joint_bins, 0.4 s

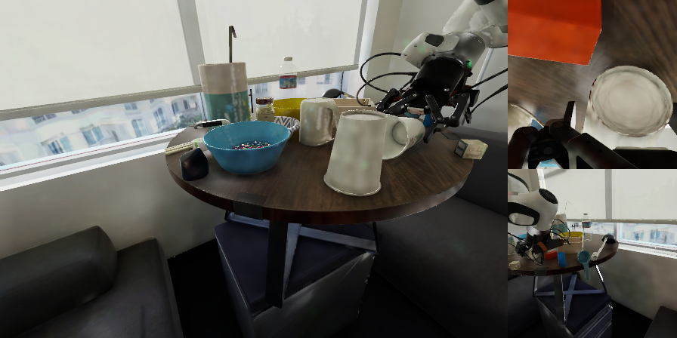R joints 38 -35 -61 -150 14 120 -111, 372 -1 29, 1 68 -73, -100 2 0, 88. Camera 193 490 196, 75 -47 -47, -56 -82 -7

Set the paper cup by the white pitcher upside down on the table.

128 128 126 128 129 127 126 127
